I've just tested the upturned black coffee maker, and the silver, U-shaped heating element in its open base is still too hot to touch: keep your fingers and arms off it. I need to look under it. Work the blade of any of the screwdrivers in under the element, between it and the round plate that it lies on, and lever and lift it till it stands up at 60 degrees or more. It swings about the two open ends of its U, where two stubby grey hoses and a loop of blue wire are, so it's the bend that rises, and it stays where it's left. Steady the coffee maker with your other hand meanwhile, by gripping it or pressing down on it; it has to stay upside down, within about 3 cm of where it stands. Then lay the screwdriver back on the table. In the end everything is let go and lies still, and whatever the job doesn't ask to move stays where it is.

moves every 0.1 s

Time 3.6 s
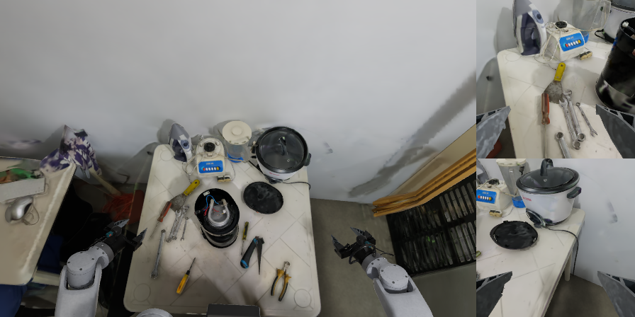C560 R596777324472556578594500534082e609700208 L401778331536557574590499457082e389736209

L503510511494500503495
L506520522488499506495
L508513520491501505500
L508513519490501505494
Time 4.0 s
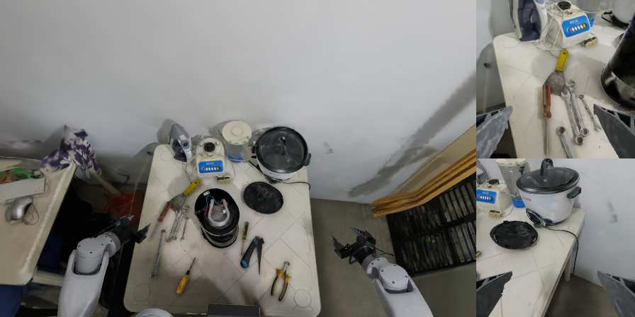C560 R596777324472556578594500534082e609700208 L403784338532569565591498458077e383734219

L507521523487499506494
L507513520491501505500
L505514520490501506494
L505521523486499507495
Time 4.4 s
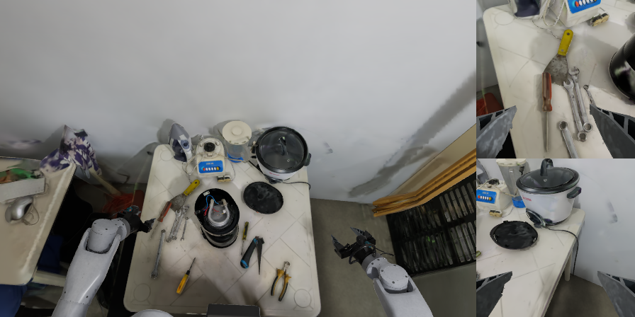C560 R596777324472556578594500534082e609700208 L406793345525582551591497459069e379731235

L504513518491500505500e494483541
L505511520491500505493e502497540
L503521521486500508493
L507512520491500504500
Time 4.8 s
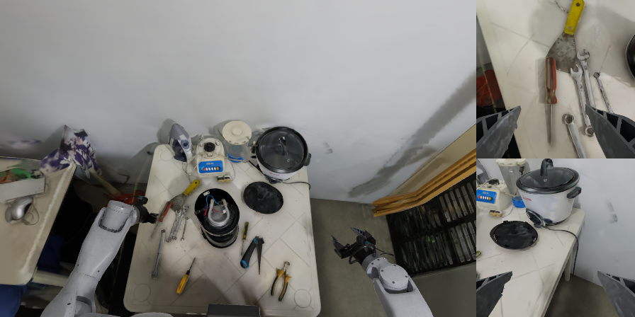C560 R596777324472556578594500534082e609700208 L407801351518591536592498460062e380730253

L510510522492500504493e506484544
L504521520486499508494
L501526521483499510489e520461571
L496525522483499511492e528464572
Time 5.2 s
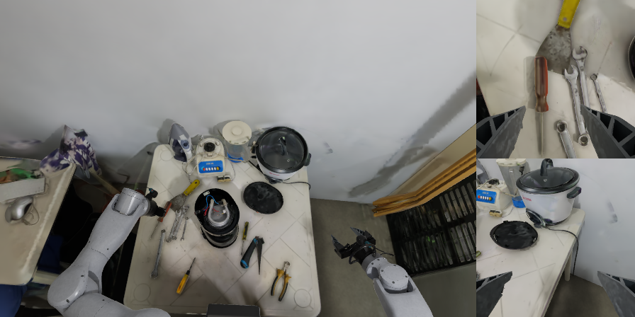C560 R596777324472556578594500534082e609700208 L412809356515597522592495461051e385725270

L492519521486499511500e532469564
L489512520490500511500e531478551
L492508515493500508500e526489534
L498509507495500504500
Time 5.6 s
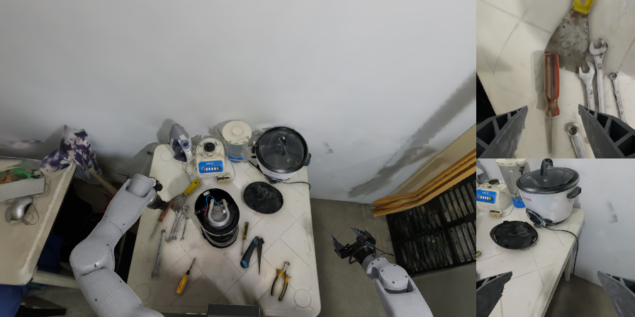C560 R596777324472556578594500534082e609700208 L410815361504600508592499462049e395718287

L500509503496500502500
L500508502497500502500
L500506502497500502500
L501506501497500502500e513495512
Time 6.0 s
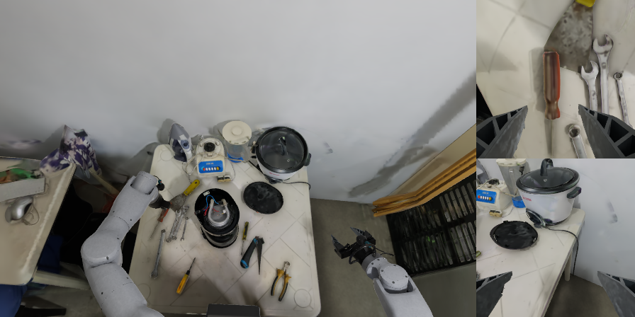C560 R596777324472556578594500534082e609700208 L410818362502600503593499462049e400719291

L500505502e513494512
L498504503498501502500
L498504502
L500502502
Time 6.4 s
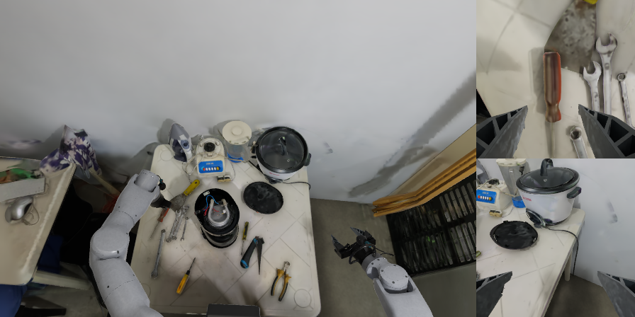C560 R596777324472556578594500534082e609700208 L410820363501600501592500462049e404718295

hold
hold
hold
L499515499499499501500
L499527499
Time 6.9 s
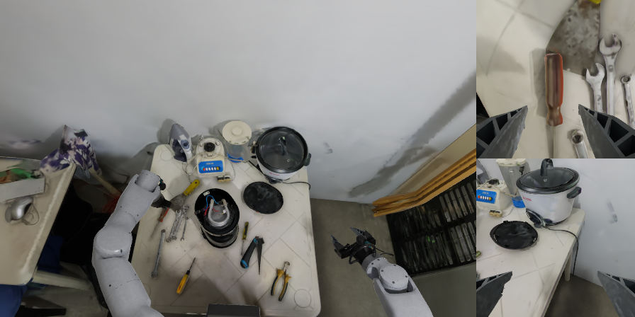C560 R596777324472556578594500534082e609700208 L410823363500600501593500462049e406720296

L500523497
L500518498
L500517500
L500518498
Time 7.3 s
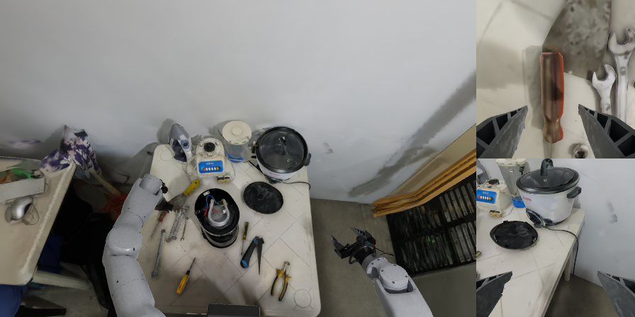C560 R596777324472556578594500534082e609700208 L410831363500600500593500463049e411725297

L499515499
L499508499
L499506499
L500507500
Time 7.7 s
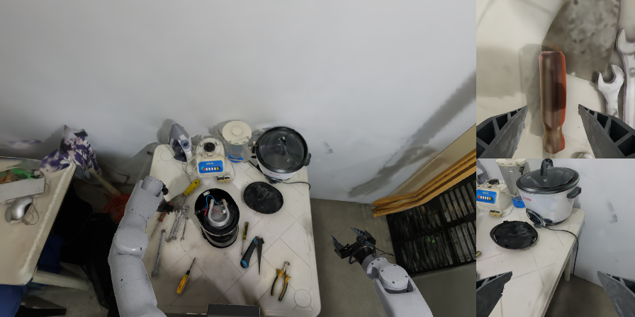C560 R596777324472556578594500534082e609700208 L410835363500600500593500463049e414728298

L500508499
L500507499
L500506500
L500506500
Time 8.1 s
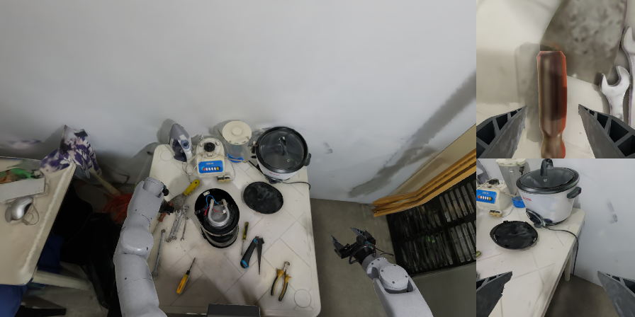C560 R596777324472556578594500534082e609700208 L410837363500600500593500463049e417731298

L500506500
L499504499500500500460
L500502499500500500460
L500500500500500500465
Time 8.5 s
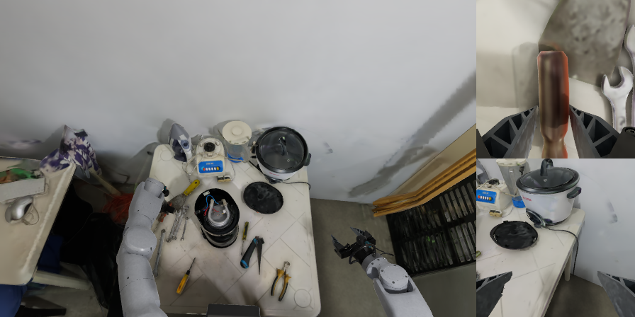C560 R596777324472556578594500534082e609700208 L410839362500600500593500462029e419732298

L499500500500500500472
L499500500500500500472
L500500500500500500472
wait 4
L501485499501501500490
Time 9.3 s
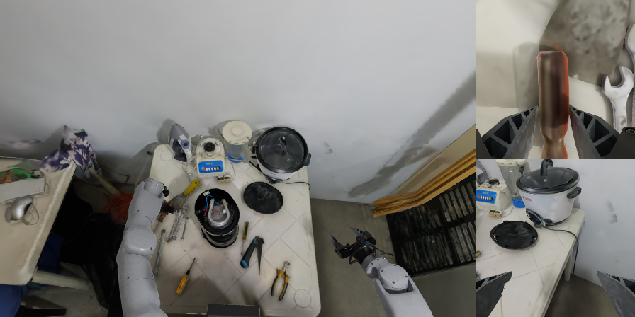C560 R596777324472556578594500534082e609700208 L410838362499600500593500462029e417731298

L502470497503503499490
L503464500504503497490
L504464498505506497490
L507463495507509497490
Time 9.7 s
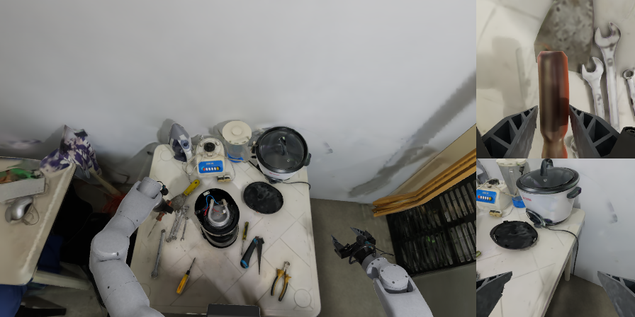C560 R596777324472556578594500534082e609700208 L412826360502600505589501455029e401720292

L506464494508509497490
L507465492509509496490
L509465491510511495490
L507473493508508496490e480480479
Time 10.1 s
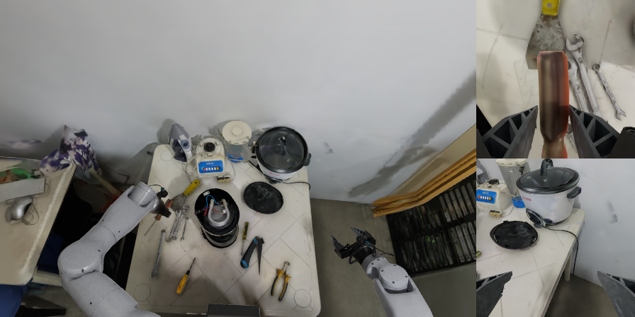C560 R596777324472556578594500534082e609700208 L415813357509598517582503443029e389711282

L509474490507509496490e482482478
L510470487509511496490
L508476491507507497490
L509478489508508496490
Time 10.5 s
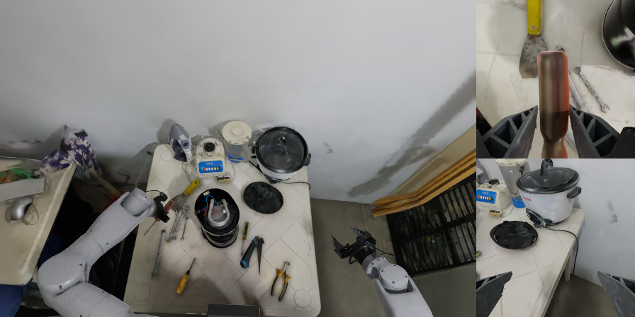C560 R596777324472556578594500534082e609700208 L419803352516595526574506433029e382706272

L513473487510512495490
L507480489506507496490
L509480490507507496490
L514475486511511495490
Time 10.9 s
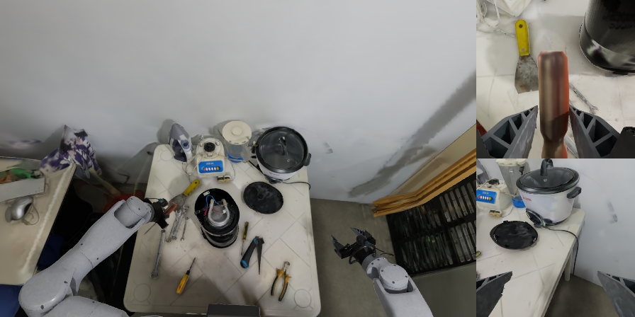C560 R596777324472556578594500534082e609700208 L424794348526590534564511423029e377704262

L510482489507507496490
L510482488507507496490
L515476485510511495490
L510483488507507496490
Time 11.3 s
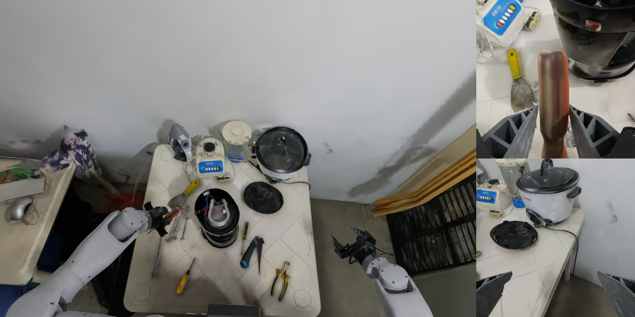C560 R596777324472556578594500534082e609700208 L429787342536584540554516417029e374705250

R490497500 L510483489507507496490
R481494500500498500500 L515477485511510494490
R485495500 L510483489507506496490
R483494500500498500490 L510485488507506496490
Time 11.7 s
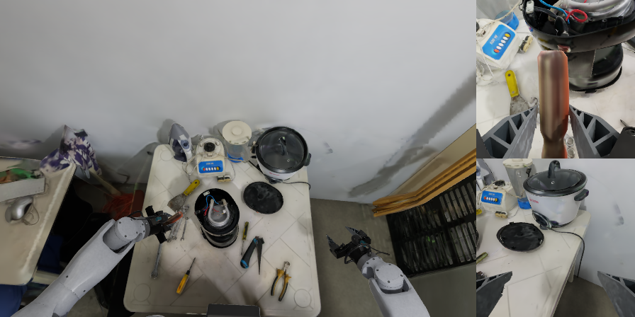C560 R590775324470556578593500536080e609700207 L434780337546577544545522414029e373705241

R474492500499498500490 L517479485511511494490
R480493500500498500495 L511485488507507496490
R479493501500497501493 L510487489507506496490
R472492501499497500493 L517482485510509494490
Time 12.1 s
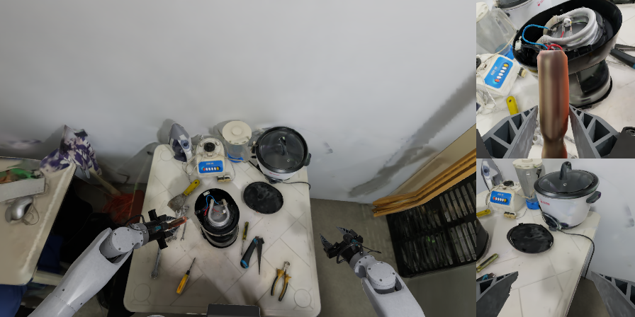C560 R581773324468557576592501539069e609700207 L441773331557567547536531412029e373706234

R475492502 L512487486507506496490
R473492502500497501491 L511489486506506496490
R468492502500497501492 L516485484509508495490e502494485
R470492502500497501500 L513489486507506496490e502494488
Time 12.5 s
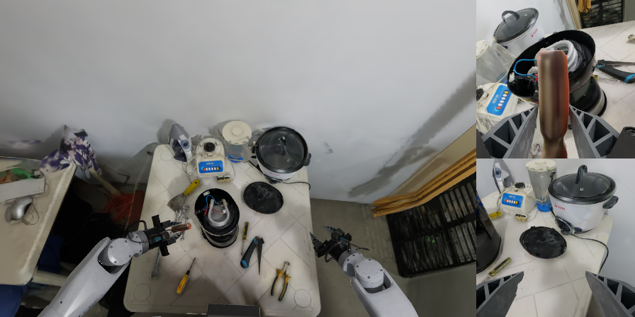C560 R570770324465557574591502542059e609700208 L447767325566558548529539413029e374705227

R470493503500496500491 L513490485507506496490
R466493504500496500491 L517487485510508495490
R467493503500496501495 L515490486508507495490
R467493503500496501491 L515490486507506495490
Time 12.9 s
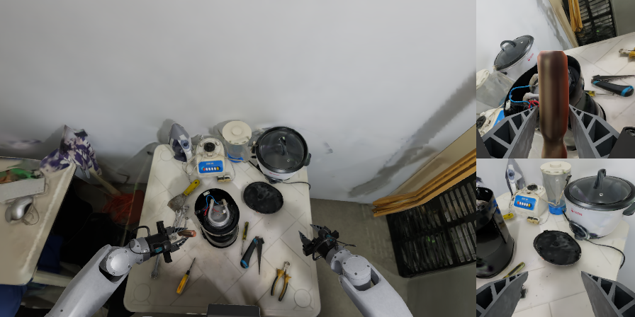C560 R558768325462558572589502546049e611701213 L453762320575547546522548415029e375705223

R465494504500496500492 L518489484509507495490
R466494503500496500500 L517490485508506495490
R466494504500496501491 L517491485508506495490
R464495505500496501491 L520490484510507495490
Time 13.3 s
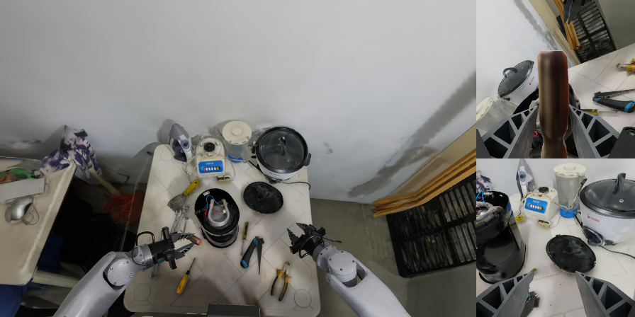C560 R545767327459558570587503549037e613703220 L461758313583535544517559421029e375705221

R467496504500496501495 L518492486508506495490e499495502
R466496504499495500492 L520493486509506495490e498495506
R464496505499495500492 L525493483511508495490
R468495504500496501500 L522495485507506495490
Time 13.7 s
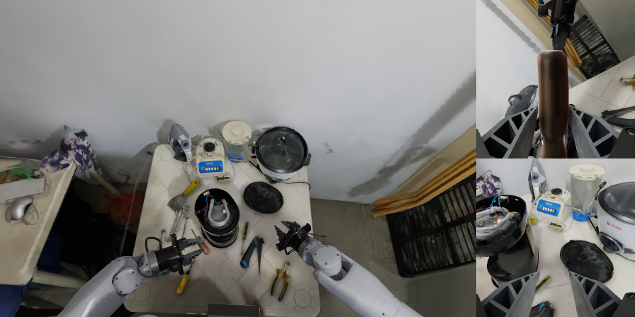C560 R533765329455559567585504553028e614705231 L470755308589523540514569429029e375704223

R469497504500496501495 L523496486508506495490
R466498505500496500495 L529496484512507494490
R473498504500496500500 L524497487508506495490
R477498503500497500500 L523500490506505497490
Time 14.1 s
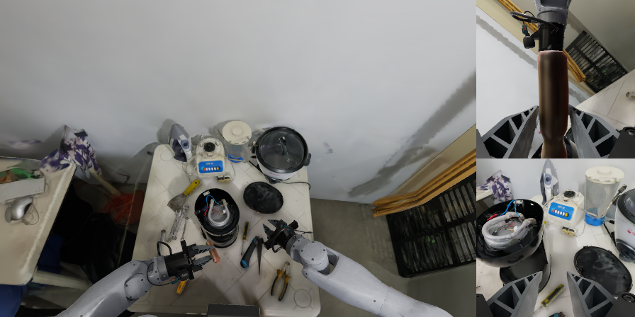C560 R522765330452559565582505556023e613707242 L479754303593512535514577438029e374705230

R482499504500498500500 L524502493508505497490
R481499503500497501500 L524503491507505496490
R485500504 L519504493506504497490
R491499502 L510503495502502499490
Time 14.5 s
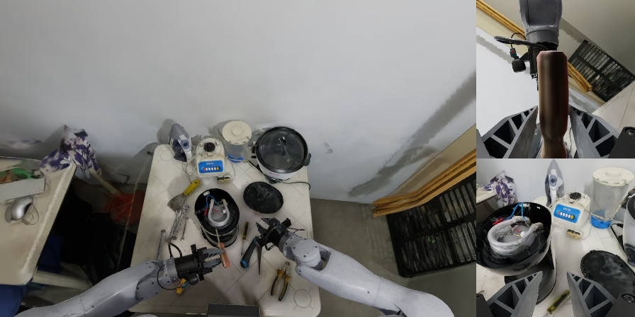C560 R516765331450559564581505558023e612708249 L488754300595505531514582445029e373706242

R493499501 L508504498501501500490
R493500502500499500500 L509504500
R491500502 L509504499
R493500502 L507504499501501499490
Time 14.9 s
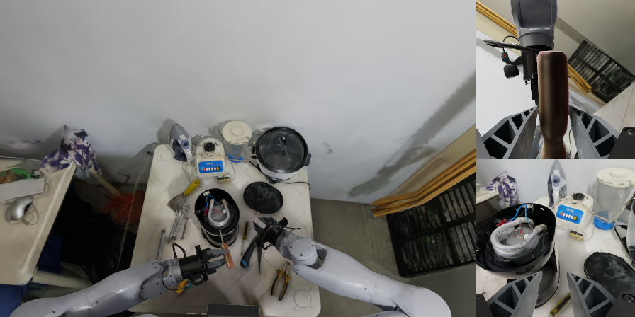C560 R513765332450559563581505559023e611708252 L491756300595504531514583446029e374707247

R494499501 L506503500
R496500501500499500500 L505504500
R496500501 L505503500
R496500501 L505503500501500500490
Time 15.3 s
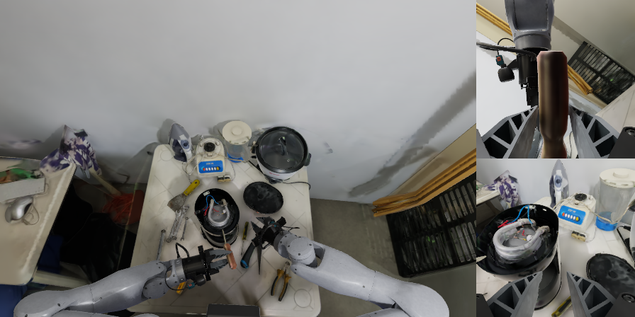C560 R512765332449559563580505560023e611708254 L493757300595503530514583447029e374708251

R495500501 L504502500
R497500501 L502501500
hold
hold
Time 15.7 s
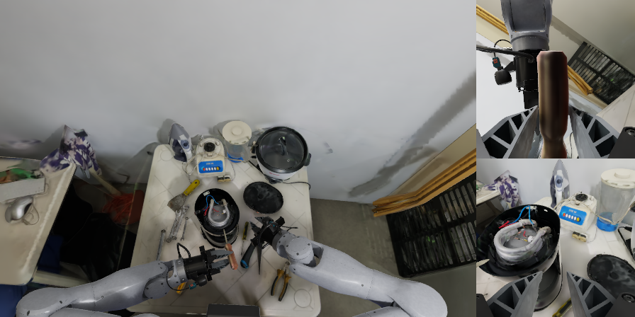C560 R511765332449559563580505560023e610709257 L494757300595503530514584447029e375708253

hold
R489504510497507499492
R478508519495513497492
R477504510498506498500
R478506509498507499500
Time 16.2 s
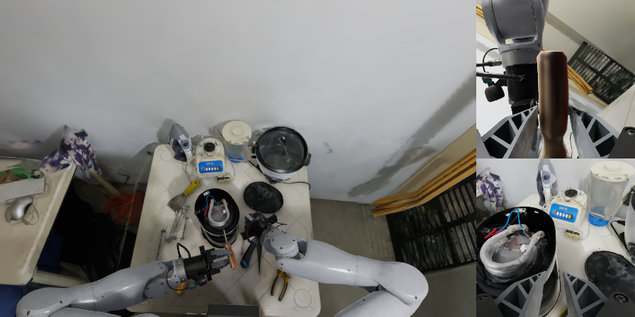C560 R506767337459563566587505549016e605711268 L494757300595503530514584447029e375708253

R483512516495514497500
R477515515495514497500
R479516515496514497500
R484518511497507499500
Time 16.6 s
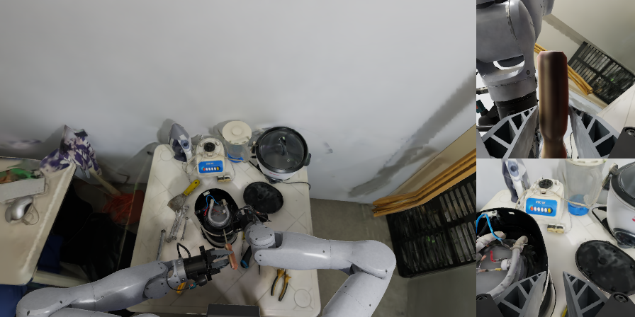C560 R500774345479569569596503527016e591716284 L494757300595503530514584447029e375708253

R486516509499501500500
R494515508
R496513506
R498509503
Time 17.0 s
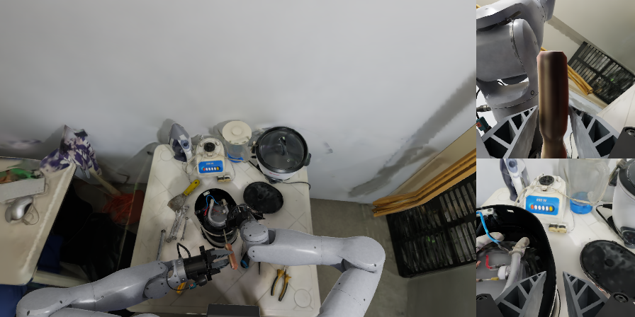C560 R498779348479569569597503526016e587719287 L494757300595503530514584447029e375708253

R499508502
R498507502
R499507502
R499506501
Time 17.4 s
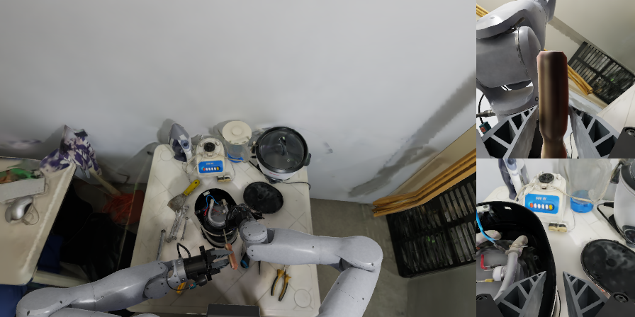C560 R497781349479569569597503526016e586720288 L494757300595503530514584447029e375708253

R499506501
R499506501
R499506501
R500504500
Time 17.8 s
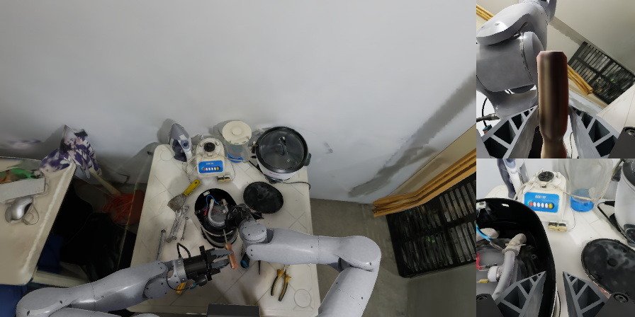C560 R497783350479569569597503526016e585721288 L494757300595503530514584447029e375708253

R500502500499500500484
R500501500500500500484
hold
R499500500500500500495
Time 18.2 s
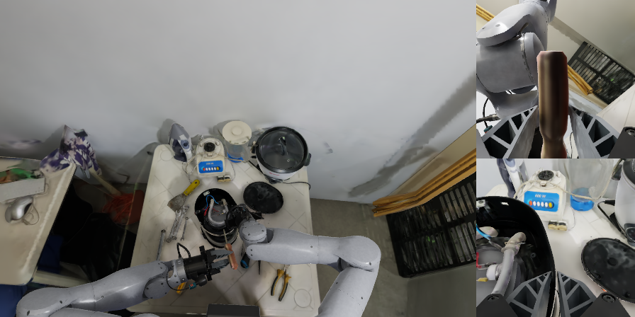C560 R497783350479570569597503526005e585721288 L494757300595503530514584447029e375708253

R499500500500500500495
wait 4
L494498504495504498490
L488496509489507495490
L483495516489506495490
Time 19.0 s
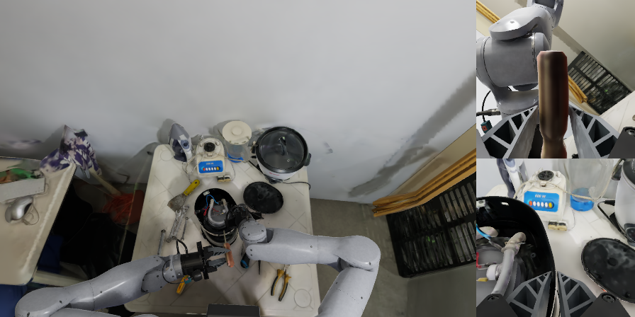C560 R497783350480570569597503525005e585721288 L491756301597501523514576437029e375708253

L483497516489507496490
L487500517490506497490
L491503518492505497490
L496508512497504498490
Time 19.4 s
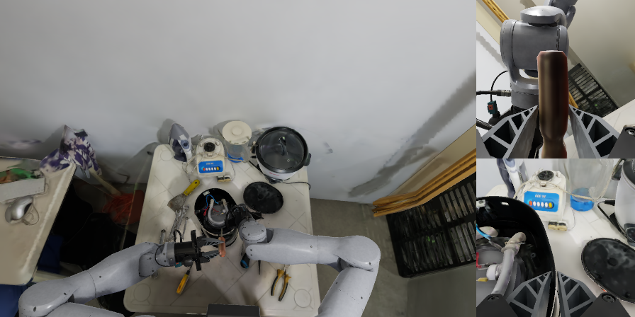C560 R497783350480570569597503525005e585721288 L486757308599498516513565425029e376707257

L499513508
L500514504502500501490
L500513502504500501490
L500512500508500500490
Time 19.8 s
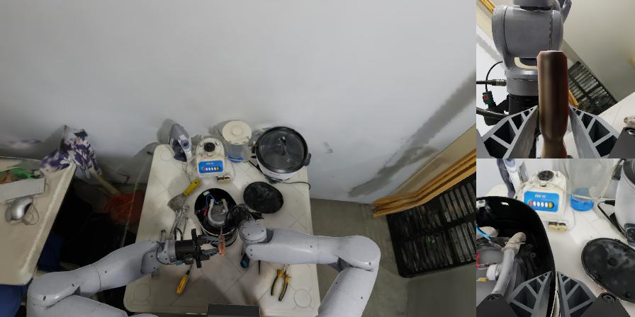C560 R497783350480570569597503525005e585721288 L486762310599498515512569429029e378709262

L501512498510500500490
L501512496510500501490
L501511495511500501490
L501512496514500500490
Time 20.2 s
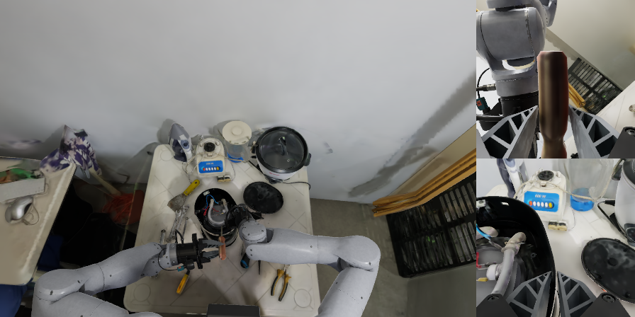C560 R497783350479570569597503525005e585721288 L486767308599496515512581442029e379712264

L501513497517500500490
L500512499518501503490e502511500
L498511501518502506490e500507497
L496509504518501506490
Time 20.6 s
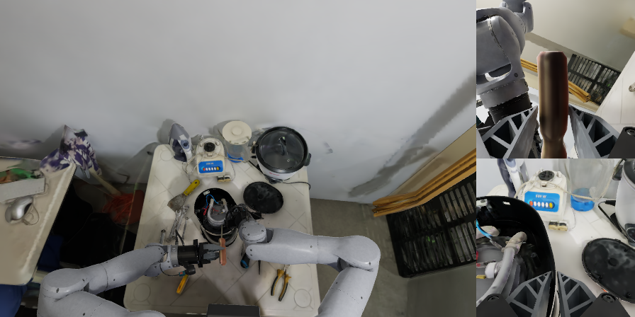C560 R497783350479570569597503526005e585721288 L486772307599499512505593465029e380715265

L495507506518501505490
L496502506517501504490
L496498506515500502490
L495487507506499498490
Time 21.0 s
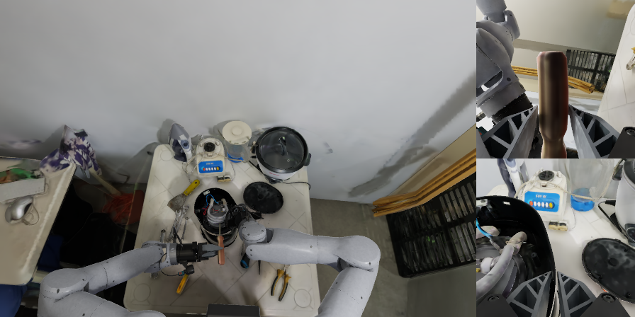C560 R497783350479570569597503526005e585721288 L484773308599501511501599485029e379715265

L493480509499499496490
L494475511497499494490
L494473514495498492490
L496475515495498494490
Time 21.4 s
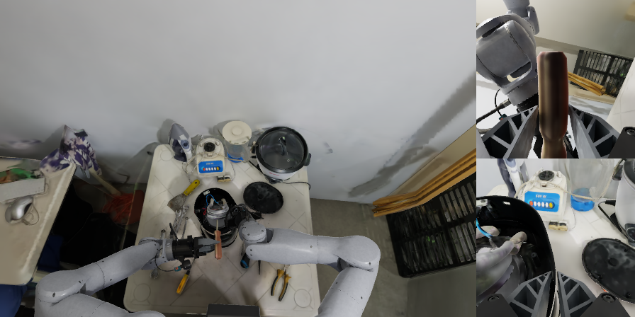C560 R497783350479570569597503526005e585721288 L482765312599493513510597478029e379714264

L498477516495499497490
L499479517496500498490
L499480518497500497490e500500499
L499487514e500502499
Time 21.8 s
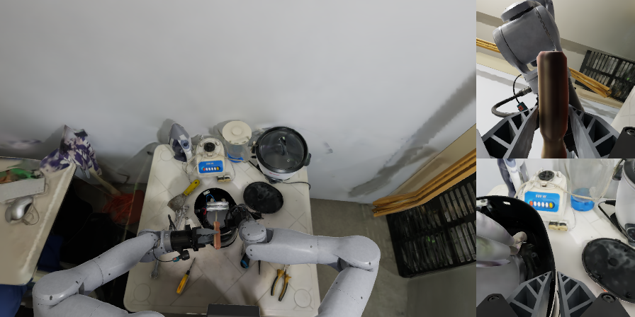C560 R497783350479570569597503526005e585721288 L481757318599490514513595471029e378713263

L499493509
L500497505
L500497503
L500498502
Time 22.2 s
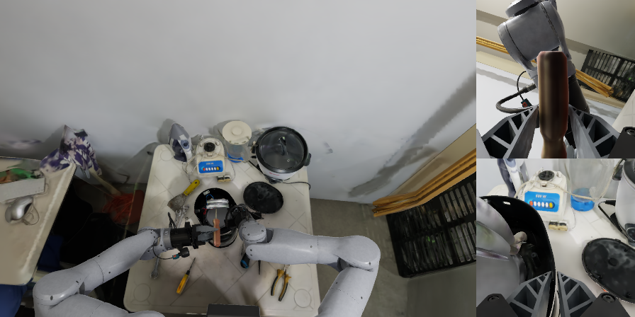C560 R497783350479570569597503526005e585721288 L481757320599490514514595471029e379713264

L500498502
L500497501
L500497501
L500498501
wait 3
L501498486
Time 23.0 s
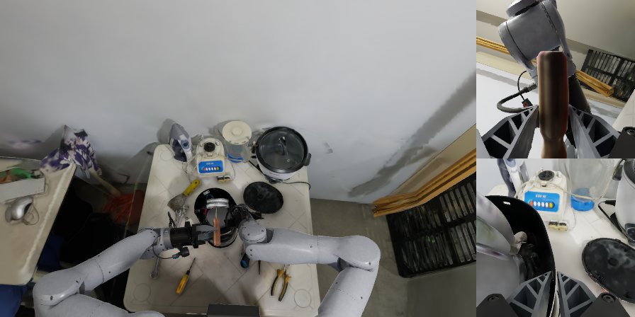C560 R497783350479570569597503526005e585721288 L481756320599490514514595472029e378713262

L501497471
L492498467496497501490
L482499470492495502490
L473501484488492503490
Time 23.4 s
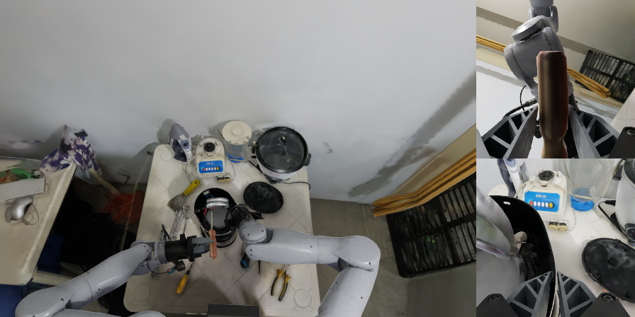C560 R497783350479570569597503526005e585721288 L477754309598492519514593466029e375709250

L468503495485490504490
L468505502485489505490
L471506505485489506490
L474507507486489506490
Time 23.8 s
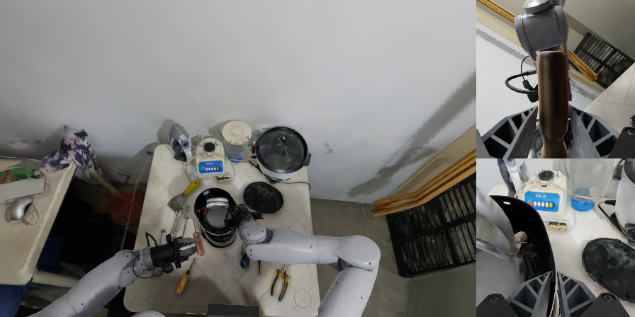C560 R497783350479570569597503526005e585721288 L465756311594505535515585449029e373703235

L474508508486490505490
L475511509486490505490
L476513510486489506490e502486488
L478514509485489506490e502486491
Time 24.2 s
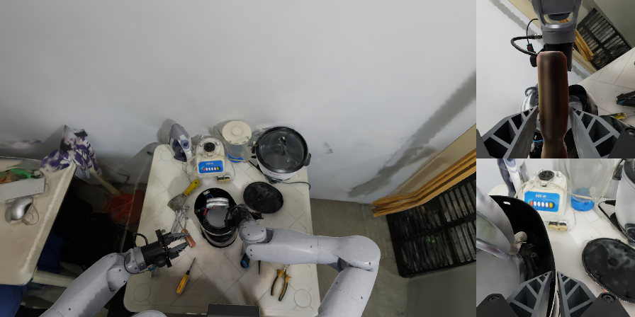C560 R497783350479570569597503526005e585721288 L455759316586519547519574435029e374699228

L479516508485490506490
L480515509486490505490
L480515511486489505490
L481516511486489506490
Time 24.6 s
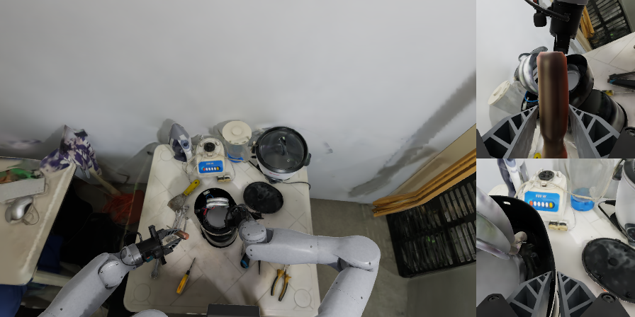C560 R497783350479570569597503526005e585721288 L446765321576536555526561425029e375696226

L481516511486489506490
L482516511486489505490
L483517511486490505490
L484518512486490505490
